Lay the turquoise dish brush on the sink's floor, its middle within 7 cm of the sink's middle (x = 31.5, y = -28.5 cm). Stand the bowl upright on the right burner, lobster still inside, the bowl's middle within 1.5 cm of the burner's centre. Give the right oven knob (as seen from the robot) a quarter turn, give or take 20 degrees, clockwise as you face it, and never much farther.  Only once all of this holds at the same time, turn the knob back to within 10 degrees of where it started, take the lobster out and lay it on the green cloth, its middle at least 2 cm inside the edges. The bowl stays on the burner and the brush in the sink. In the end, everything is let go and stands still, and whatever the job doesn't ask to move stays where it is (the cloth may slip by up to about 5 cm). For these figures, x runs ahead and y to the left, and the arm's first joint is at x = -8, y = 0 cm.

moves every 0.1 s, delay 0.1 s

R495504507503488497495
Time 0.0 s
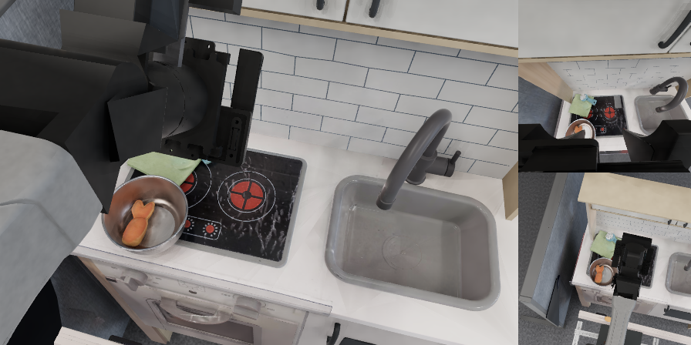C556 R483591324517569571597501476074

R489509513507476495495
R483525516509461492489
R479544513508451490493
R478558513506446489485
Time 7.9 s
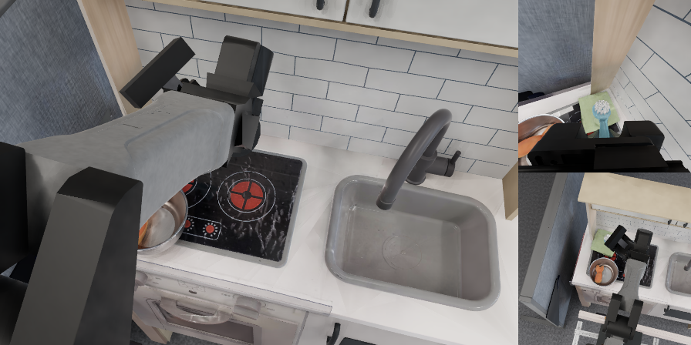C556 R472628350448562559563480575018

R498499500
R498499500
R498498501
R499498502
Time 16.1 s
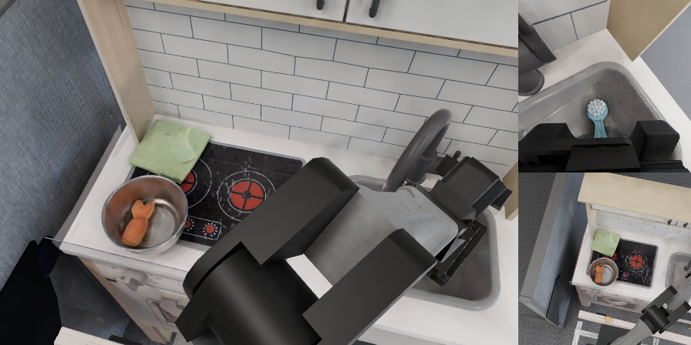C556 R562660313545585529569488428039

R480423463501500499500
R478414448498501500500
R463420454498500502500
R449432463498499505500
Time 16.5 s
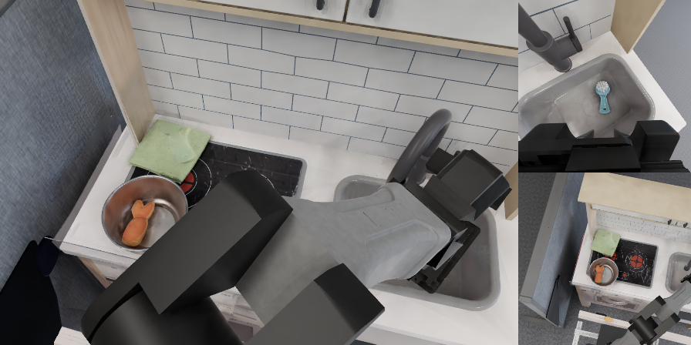C556 R551644305540586531571492430039

R431452487499496507500
R421465507501494507500
R415473520504493507500
R417473523507494506500
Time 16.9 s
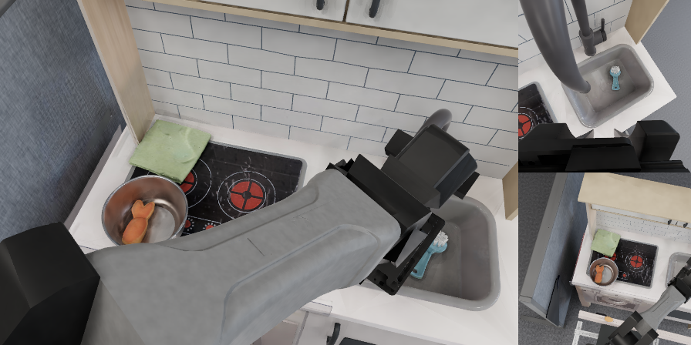C556 R529632303530589533577498436039

R422471520511497504500
R425469519514499503500
R425470516518500502500
R425472516520500502500
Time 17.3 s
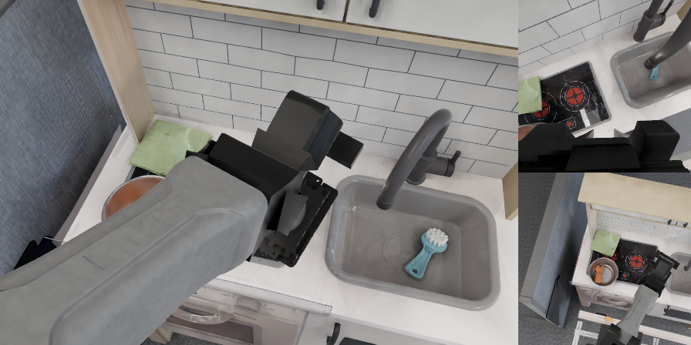C556 R495628310516589543585510448039

R432475514520500501495
R441476518521500499495
R464485519515502498500
R484494519508503497500
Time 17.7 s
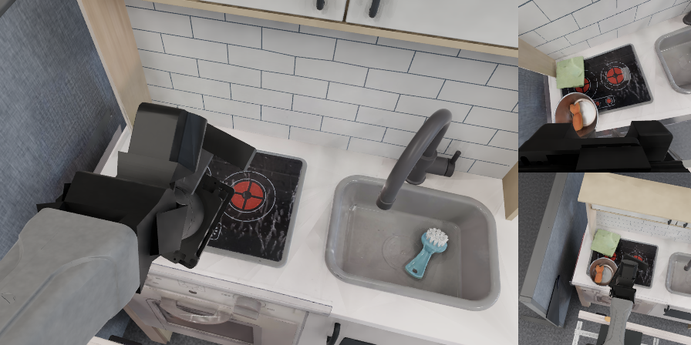C556 R470628310505586551589519459033

R505492519507507495500
R514490517507508494500
R515486516508507493500
R515484515508506494500
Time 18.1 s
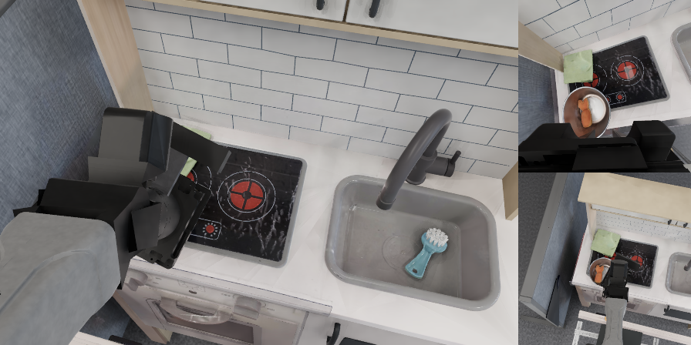C556 R465630310503586551589521459034

R515485515508506494500
R515485515508506494500
R514485514508505494500
R511486511506504495500
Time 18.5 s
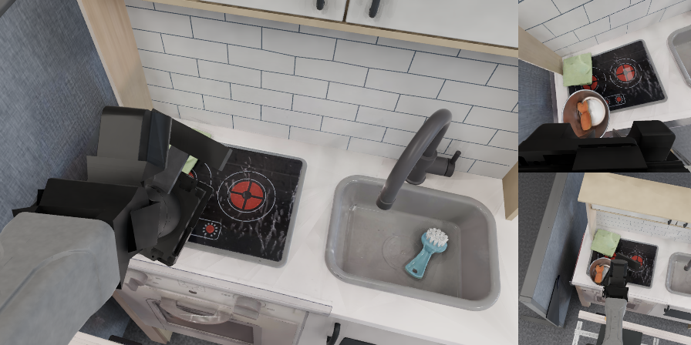C556 R467630312507585553588519458034

R508488508505503497500
R505489506504502498500
R503490505504501499500
R500492504
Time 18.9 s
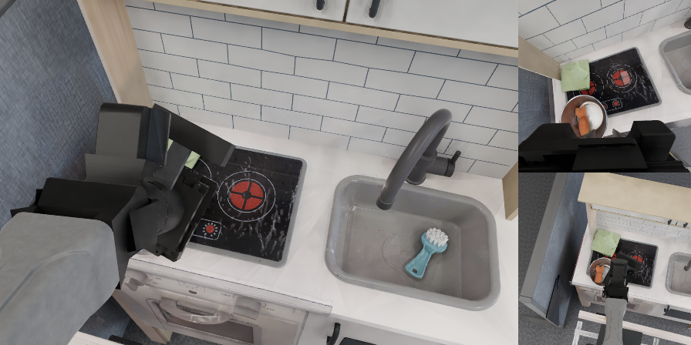C556 R468628314511583555588518456034

R500496502
hold
hold
R499501499
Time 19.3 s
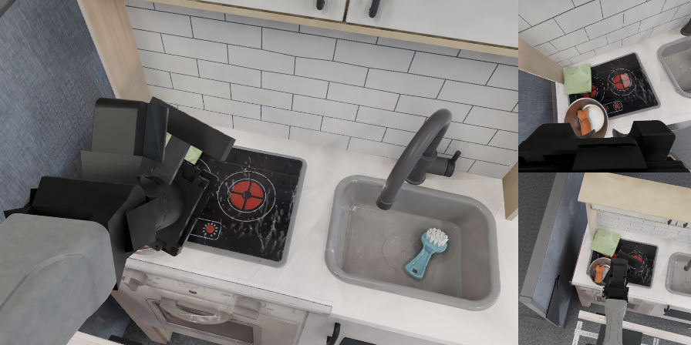C556 R469627314511582557588518456034

R499501499
R499501499
hold
R499501499
R499501499
R499501499
hold
R500510501495500501500
R501518502492500502500
R501525503489500502500
R501529500488500502500
R501527500489500502500
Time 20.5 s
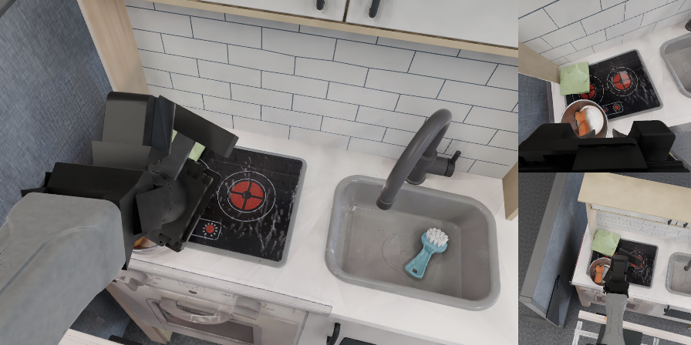C556 R469630316511585552588516455034

R501524501490500502500
R501516500493500501466
R500511499495500501466
R500506497497500501479
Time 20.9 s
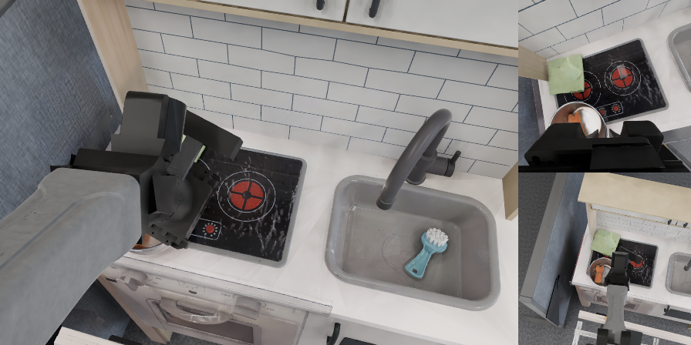C556 R469636317510589545587513453003

R500506497
R500506497
R500505497
R500499497500500500497
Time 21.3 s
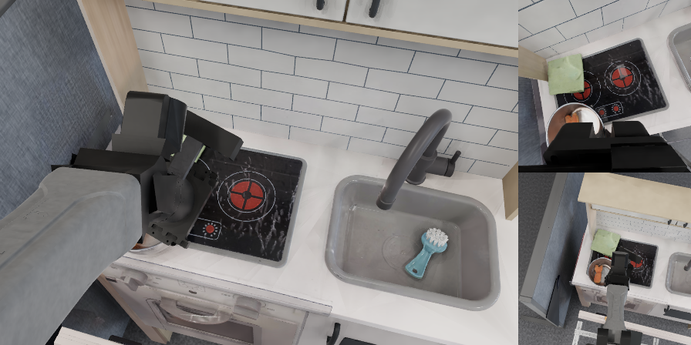C556 R469636317510589545587513453003

R500494496502500500497
R503488494505501500497
R507482493507503499497
R506484493506502499497
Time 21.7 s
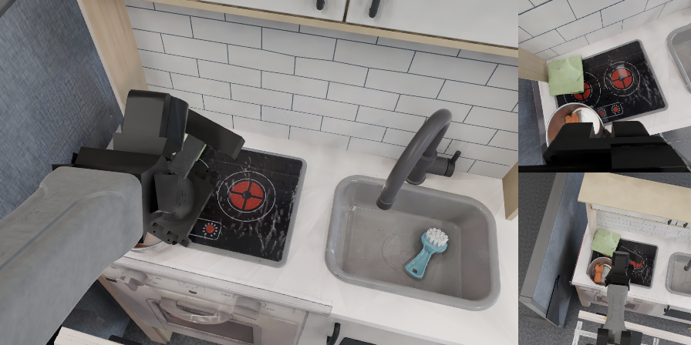C556 R470634317511588546587514453003

R502492492503501500497
R498502490
R498504490
R498504490
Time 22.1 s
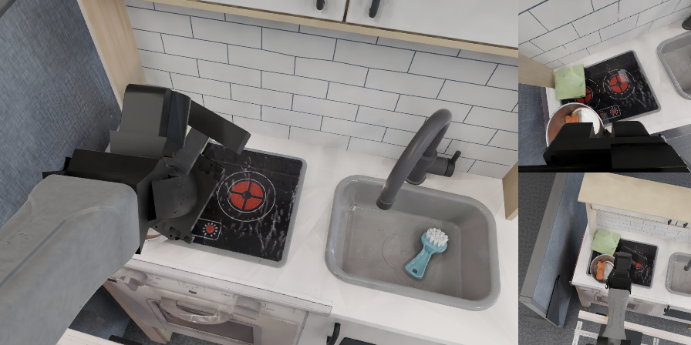C556 R472630318512585551586516452003

R498504490
R498503491
R498501494
R499500497
hold
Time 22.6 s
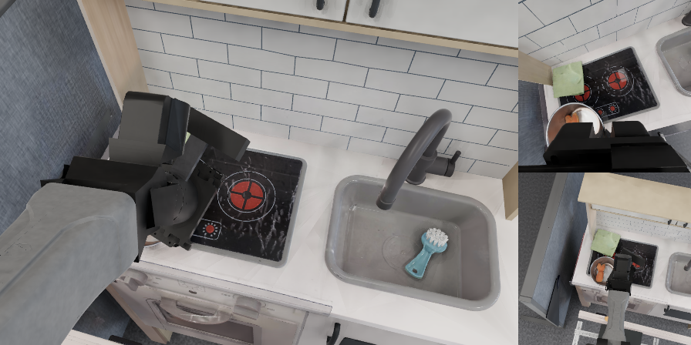C556 R471631316512586550586516452003

R499501499
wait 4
R509500504499497500497
R519500509499495500497
R535500517497495499497
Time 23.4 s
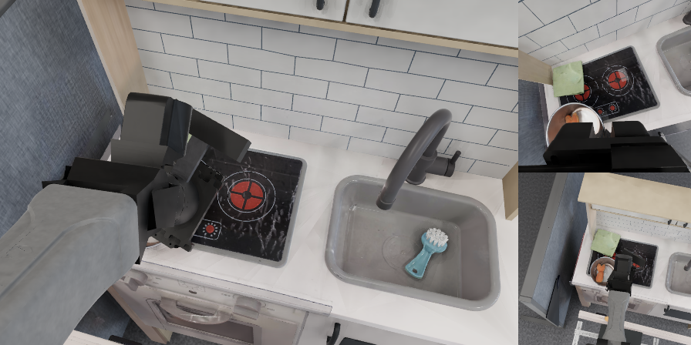C556 R472631315511586550586516452003

R544499526497494499497
R549496533498494499497
R550494533498494499497
R549495531498494499497
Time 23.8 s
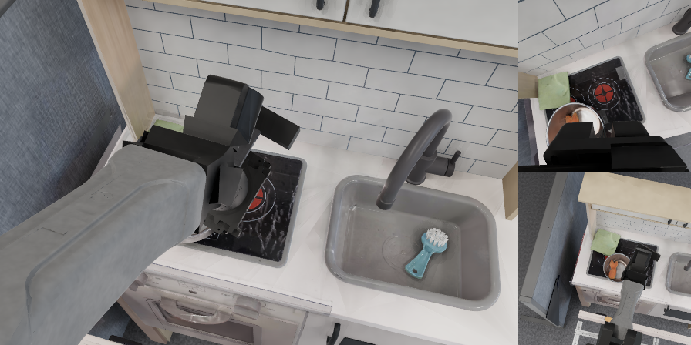C556 R489631322511588546586515451003

R547498530497495499497
R537504524497496500497
R527509519496497501497
R514513512495497502497
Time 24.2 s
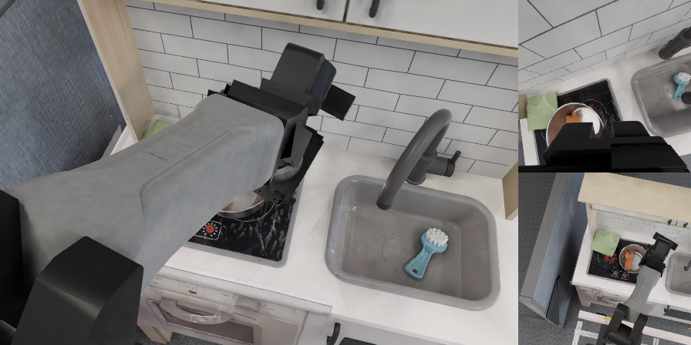C556 R502631329511589545586514451003

R507516508495497502497
R504516506496498502497
R504516506496498502497
R504511507497498501497
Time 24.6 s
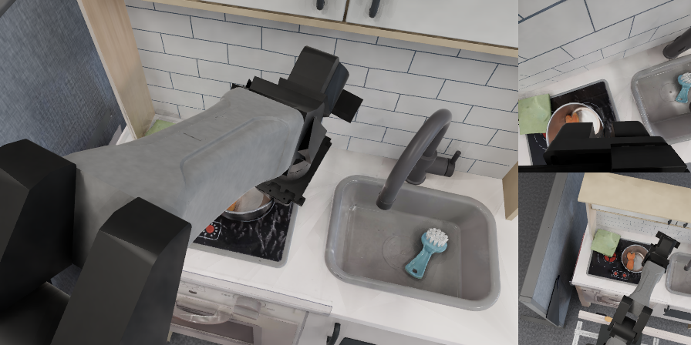C556 R503635329508591541586514451003

R505507508
R504506506
R504506506
R504506506
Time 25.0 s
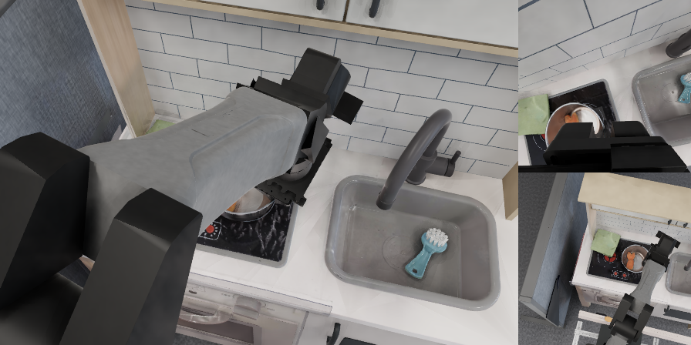C556 R504636330508591540586514452004

R504506506
R503505504
R501505501
R500505499
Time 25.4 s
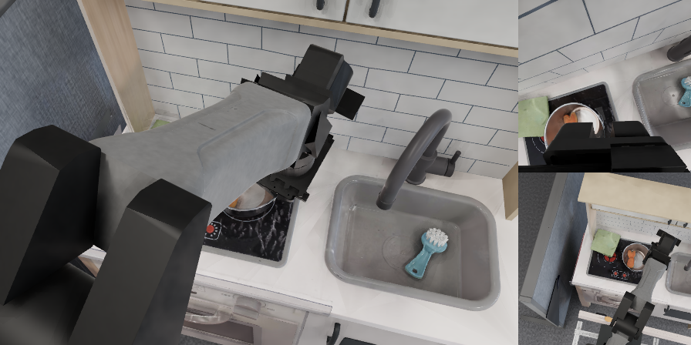C556 R505636332507591540587514453004

R500504499
R500504499
R500504499
R500504498
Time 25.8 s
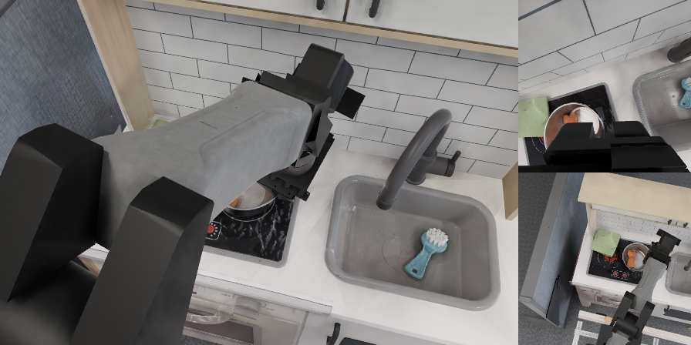C556 R505636332507591540587514453004

R500504498
R499504498
R499504498
R500504498
R500504498
R500504498499501500525
R500504498499501500525
R500504498499501500521
R500496500
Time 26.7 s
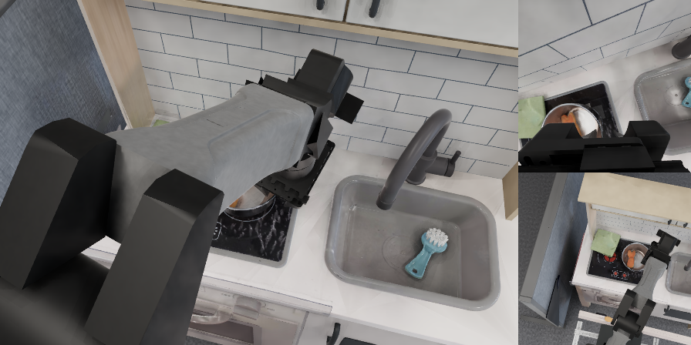C556 R504640331506593537587514452029

R501491501503500498500
R501491501503500498500
R501491502503500498500
R502489504504500498500
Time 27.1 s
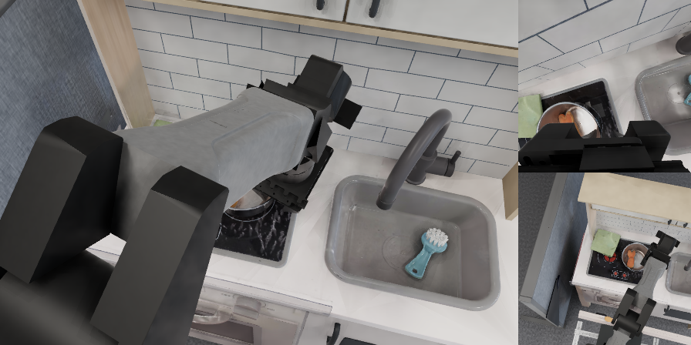C556 R504640330505593536587514452029

R502488504504500498500
R502490504503500498500
R501495503
R501500502
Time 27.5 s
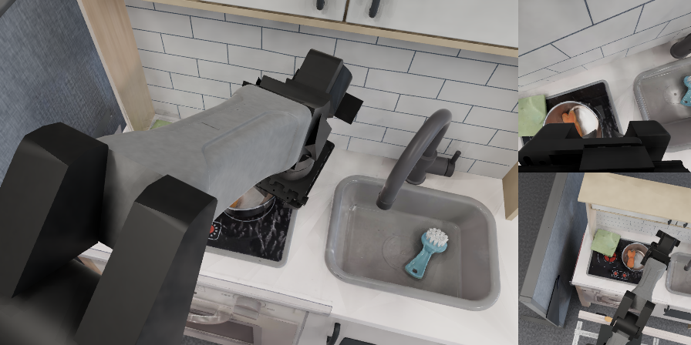C556 R504637331506592539587514453029

R502501502
R502501502
R501501502
R501501502
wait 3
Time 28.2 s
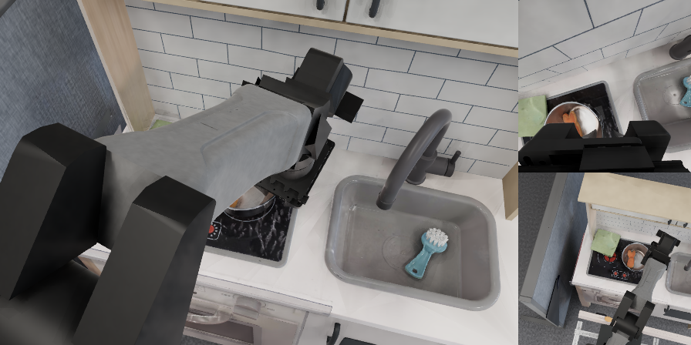C556 R504637331507592539587514453029

hold
R501489500503500498500
R501477499507500497500
R500466491512498494500
R499458484516495492500
R497468463519492491495
R497481447520489491495
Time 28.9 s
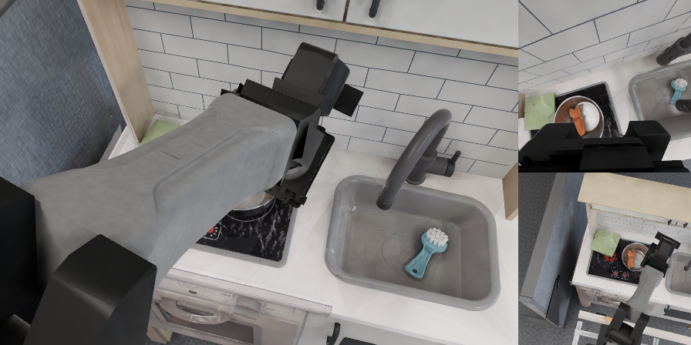C556 R505627326514585551589512456025

R491497434520487492500
R488502435521485491500
R488509447522486489500
R490514457522487488500
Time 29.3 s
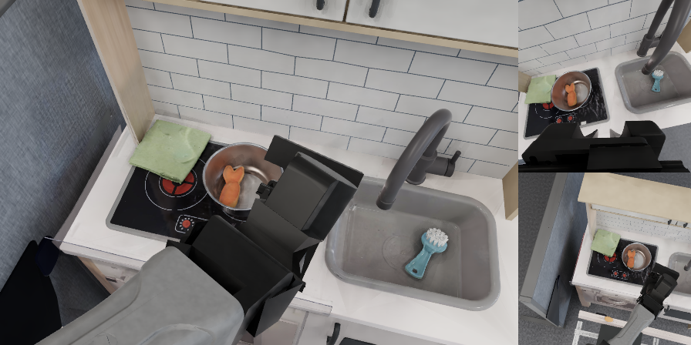C556 R503629300519573566591512461023

R494524477517490490500
R499529492512493493500
R501530506508493495500
R503529511507495496500
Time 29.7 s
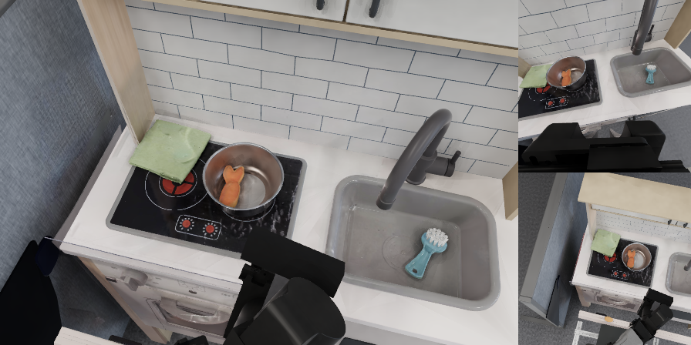C556 R502639291521565573593510464023

R502529510505496498500
R500528508504496499500
R497522507503496500500
R495517505502496501500
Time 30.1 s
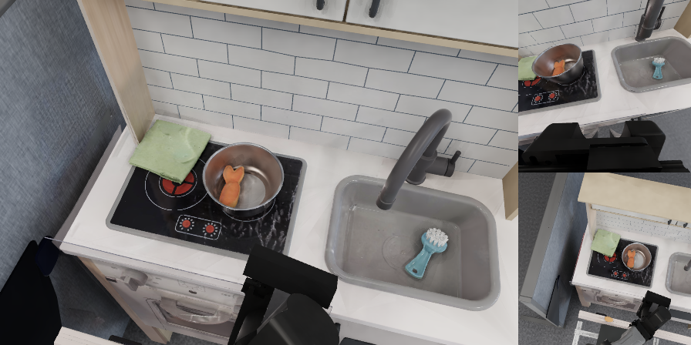C556 R502649292521565573593510465023

R494512504502496502500
R493512503501496503500
R490513502500496504500
R489514501500496505500
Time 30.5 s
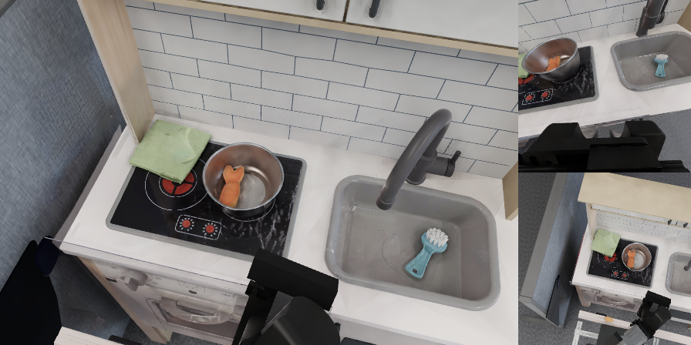C556 R503653293520565573593511465023

R487514500499496505500
R486515499499496506500
R486512500499496505500
R487509500500496505500
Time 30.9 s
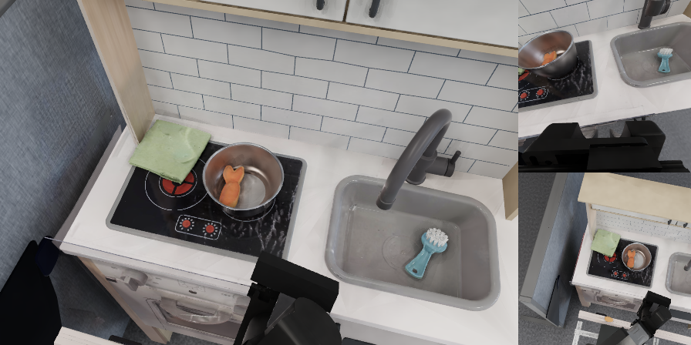C556 R503656292518567572593512465023

R488506501500496504500
R488505501501496504500
R488505500501496504500
R488504501501496504500
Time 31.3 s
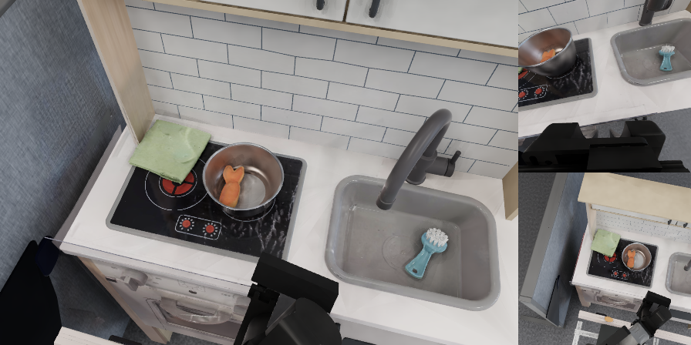C556 R502657293518567572593513465023

R489504500500496503500
R492502500500497502500
R495502500
R497502499
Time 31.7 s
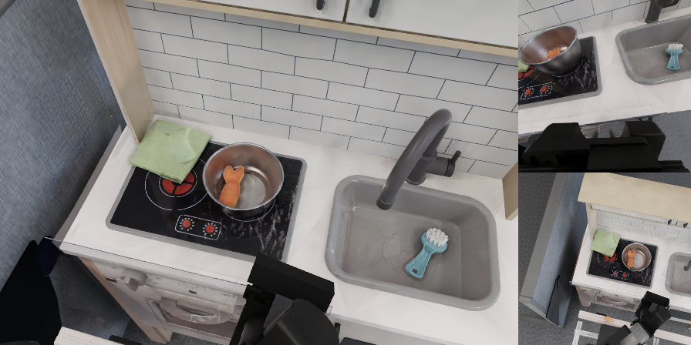C556 R500657293514567573593515468023

R498501499
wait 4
R501503500
R501506501
R501509502
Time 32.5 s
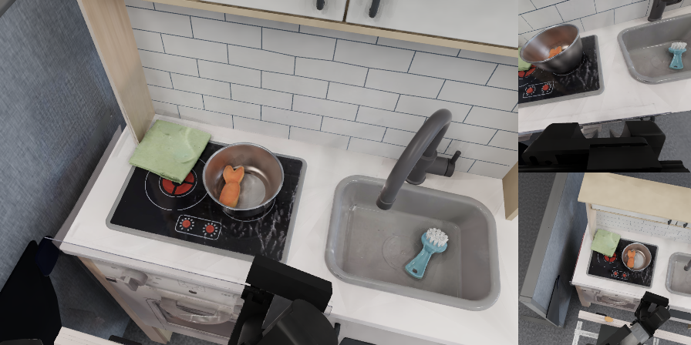C556 R499658293513567573594516469023

R501510503500499500500
R503509503
R504507504501500499500
R503506505501499499500
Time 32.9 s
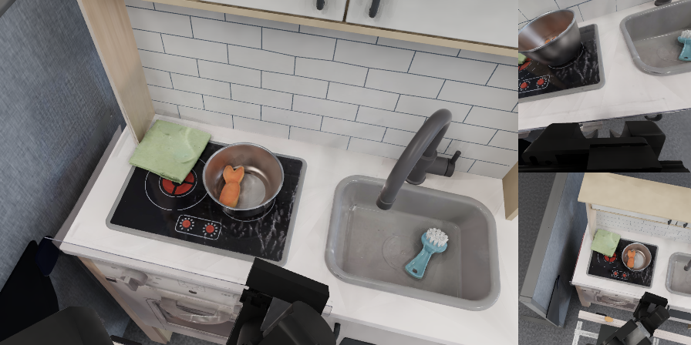C556 R498662292510569571593518469023

R500507505500499500500
R497504505500498500500
R495501506500497500500
R496499505
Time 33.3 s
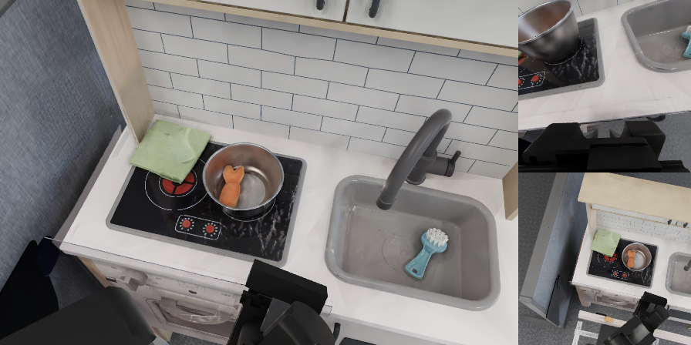C556 R498664292510570570594517470023

R496499505
R497498505
R497498505
R497498505
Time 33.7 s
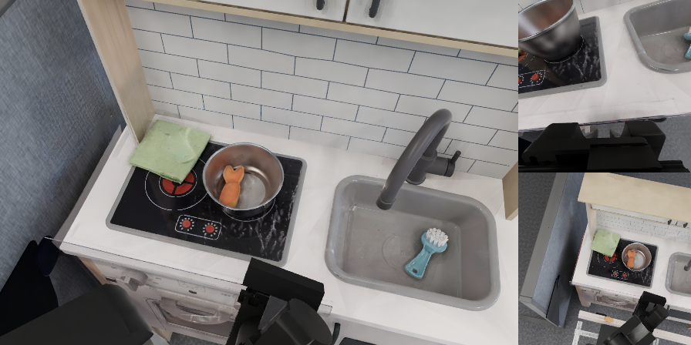C556 R497664292510571570594516471023

R497498505
R497498505
R497498504
R497498504502499502500
R498498504502499502500
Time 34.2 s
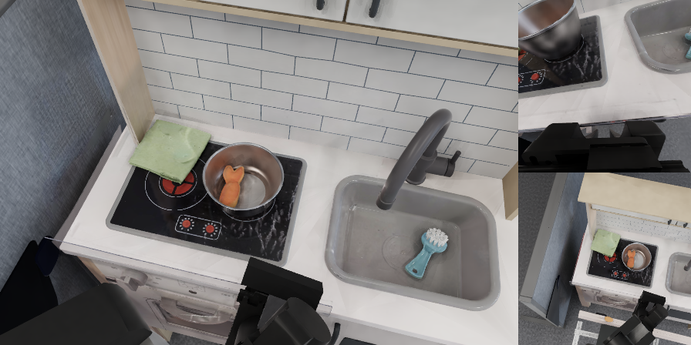C556 R497665292510571570594515471023

R498498504
R498498504
R498498504
R498498504
R498498504
R499498503
R499497503
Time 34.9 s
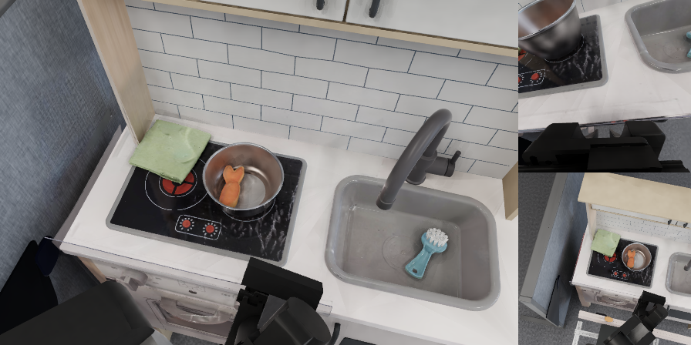C556 R497665293509571570594517471022

R499497503
R499497503
R499498503
R499498503
R500498503
R504498502502501500500
R508498500502503500500
R505497498501503501500
R502496495500503501500
R503494495
R503492494
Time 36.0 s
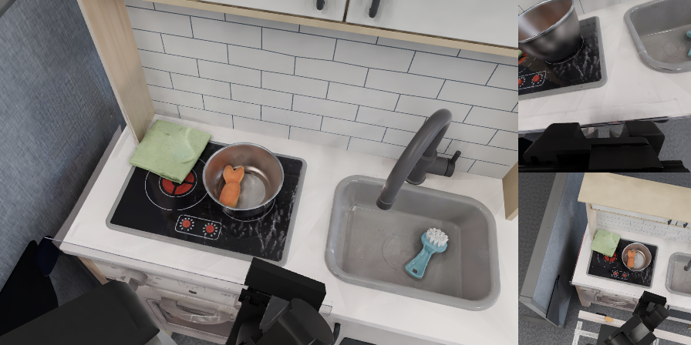C556 R497664293508570571594519471022

R502491494
R500492493
R497494494498500499500
R494496496498499499500
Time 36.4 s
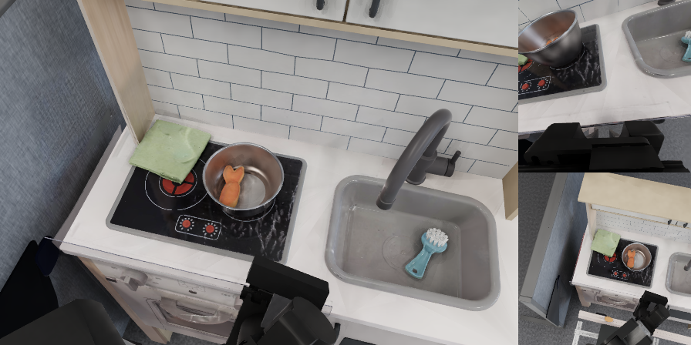C556 R498661293509569572594519470021

R492496498498498499500
R492496499498497498500
R491495499498496498500
R493495498498497497500
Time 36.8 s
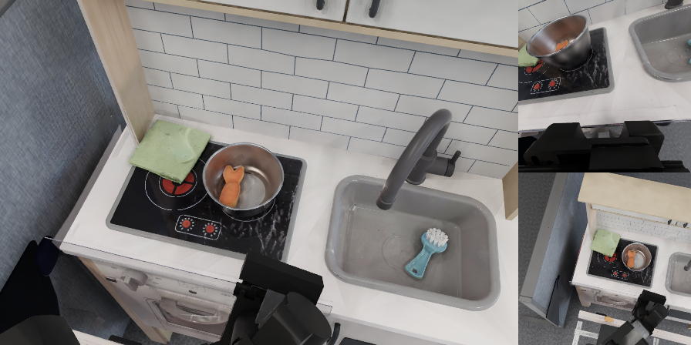C556 R494659295504568574595521475022

R501499493496501495500
R504501492496502495500
R508503492495503494500
R510504491495503494500
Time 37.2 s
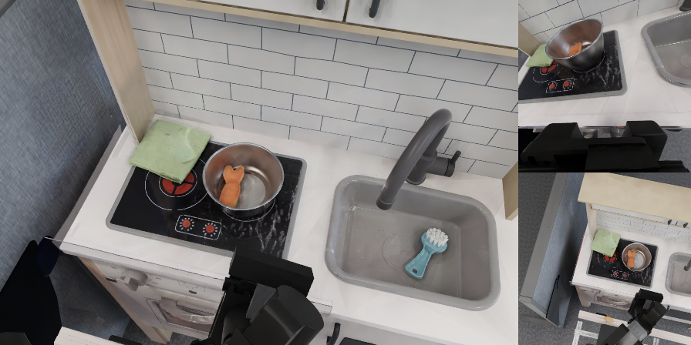C556 R491657296499566575595524480024

R512505491495504493500
R513505491495504492500
R512505491495504493500
R512505491495505493500
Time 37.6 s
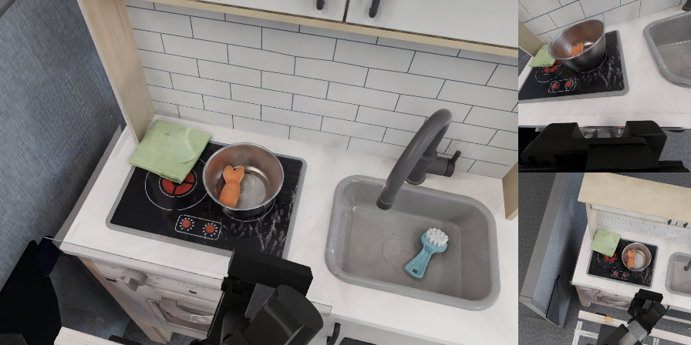C556 R490657296499566575595524481024

R512507490494505493500
R511508490494505494500
R509508490494505495500
R507507491495504497500
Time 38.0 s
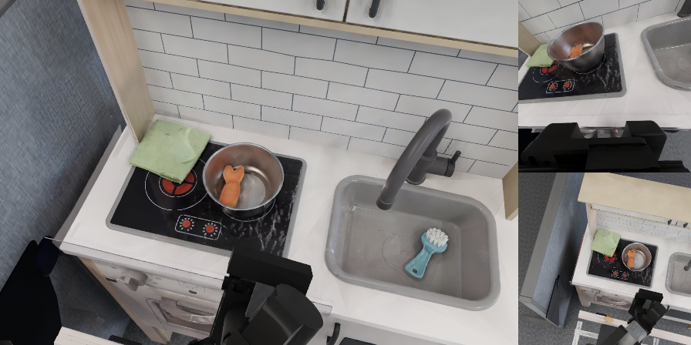C556 R492657296502567574596520479024

R504506493496503498500
R502504495498502499500
R500503497
hold
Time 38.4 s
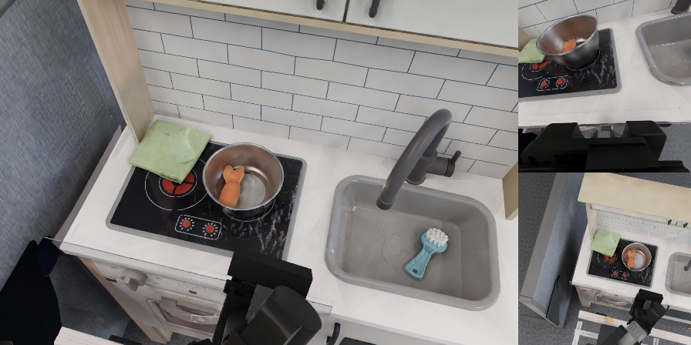C556 R493658294505569572596517476024

hold
R501498501
R501498501
R500499501
R500499502
R500499502
R500499502
R500499502
R500499502
R500500503
R500502504501499500500
R500503504
R498505504500498501500
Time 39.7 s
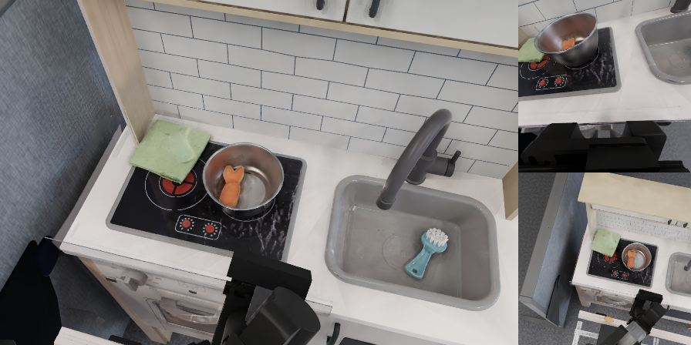C556 R493659294506569572596516476024

R498505503
R497505503
R496504504
R495504504500497502500
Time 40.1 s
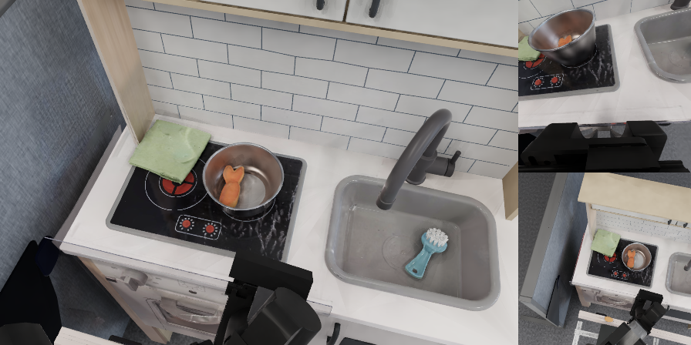C556 R494660294507570571596516475024

R495503504500497502500
R495503504500497502500
R494502504501497502500
R495502504501497502500
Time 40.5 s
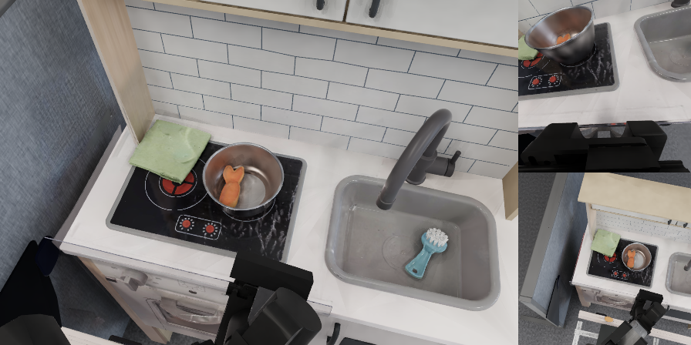C556 R494661294507570571595516475024

R494502504501497502500
R494502504501497502500
R495502504501497502500
R494502504501497502500
R494502504501497502500
R494502504501497502500
R494502504501497502500
R494502504501497502500
R494502504501497502500
R494502504501497502500
R494502504501497502500
R490501496498499505500
R487500488495500508500
R487493486496501507500
R489485485498502505500
R492477488500503503500
R490475488500502503500
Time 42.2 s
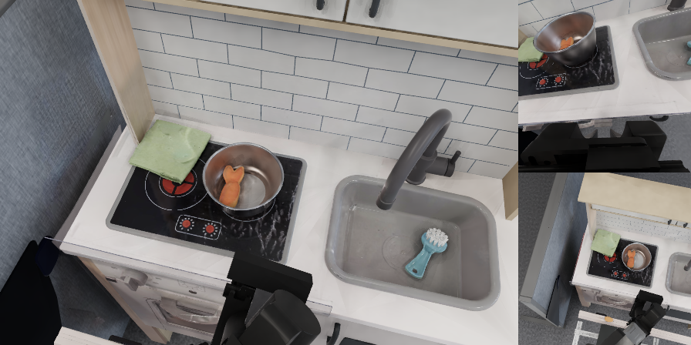C556 R494657292508570571595516474024

R485473487496502505500
R483470486494503508500
R486457497491502507500
R489446507488502506500
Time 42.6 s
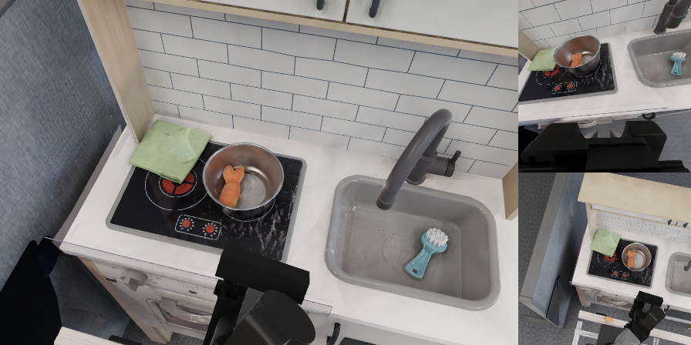C556 R493643291511567573595514472024

R488451531482497504513
R488461547477494503513
R488484559475492503511
R490500561475493502500
